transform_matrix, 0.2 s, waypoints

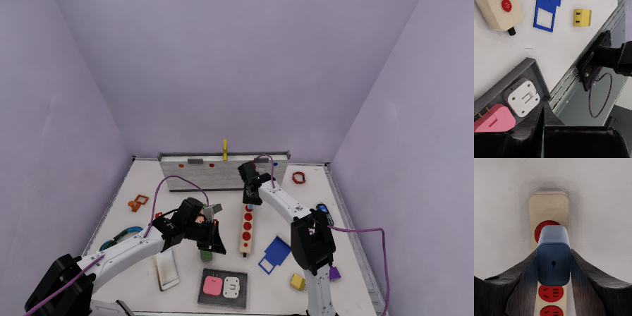R 444 -105 87, 46 -5 -89, -12 -99 -1, 28. L 213 7 142, 5 -80 -59, -32 -57 75, 0. Camera -46 -24 880, 69 -1 -72, 1 -100 3
right matrix: 0.879 -0.117 0.462 0.444 -0.108 -0.993 -0.045 -0.105 0.465 -0.010 -0.886 0.087; gripper: 0.028
left matrix: 0.945 -0.324 0.050 0.213 -0.154 -0.573 -0.805 0.007 0.289 0.753 -0.591 0.142; gripper: 0.000

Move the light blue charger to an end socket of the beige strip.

right matrix: 0.884 -0.119 0.452 0.442 -0.107 -0.993 -0.050 -0.106 0.454 -0.004 -0.891 0.083; gripper: 0.000
